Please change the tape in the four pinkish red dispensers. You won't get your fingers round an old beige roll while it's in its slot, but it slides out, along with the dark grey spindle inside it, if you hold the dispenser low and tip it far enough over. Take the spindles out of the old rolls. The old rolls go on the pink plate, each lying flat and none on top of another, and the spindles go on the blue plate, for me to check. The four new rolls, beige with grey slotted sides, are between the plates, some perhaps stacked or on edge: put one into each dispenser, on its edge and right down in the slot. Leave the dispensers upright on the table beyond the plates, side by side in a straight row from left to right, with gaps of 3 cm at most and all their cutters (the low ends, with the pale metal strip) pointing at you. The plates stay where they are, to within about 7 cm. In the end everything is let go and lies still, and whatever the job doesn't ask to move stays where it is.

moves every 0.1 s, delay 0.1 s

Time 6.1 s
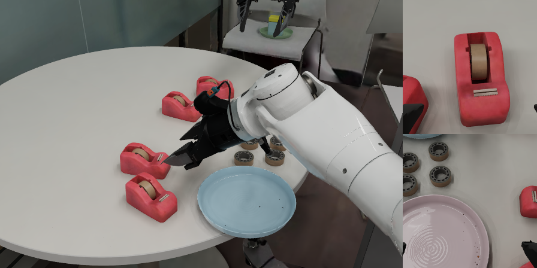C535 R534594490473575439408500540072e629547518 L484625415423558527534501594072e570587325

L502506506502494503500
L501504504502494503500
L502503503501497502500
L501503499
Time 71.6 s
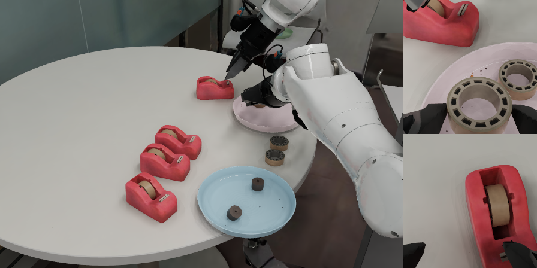C535 R516624495441580503511504599048e622541520 L533630474470561574594503535039e569594347

R512504514502493506500 L502514512503496498490
R508503510501496503500 L503508508502498498490
R506502510501497503500 L501508502
R506502510502496504500 L500509501
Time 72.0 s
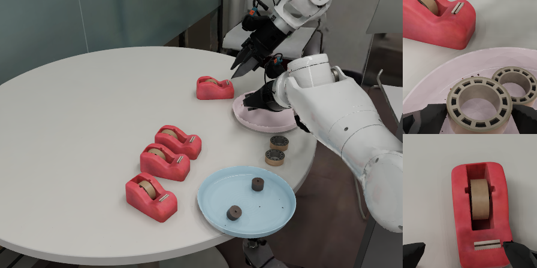C535 R519624498434575499502503600048e629537521 L533635477469559574592500539039e572595350

R507503511502496503500 L500509501
R506503509501497502500 L501508501
R505502510501498502500 L501506501
R505502509501497503500 L501507501
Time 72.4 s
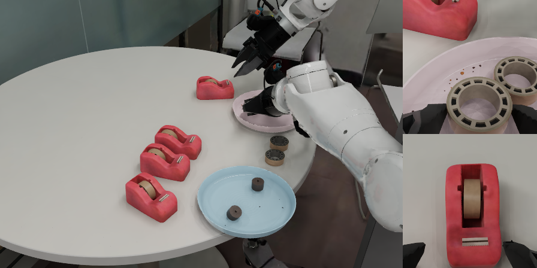C535 R520624501431572496496502600048e632534520 L533638477469559574592500539039e572595351

R506502510502497503500 L501507501
R505503508 L501504501
R503502504
R501500502 L501499502
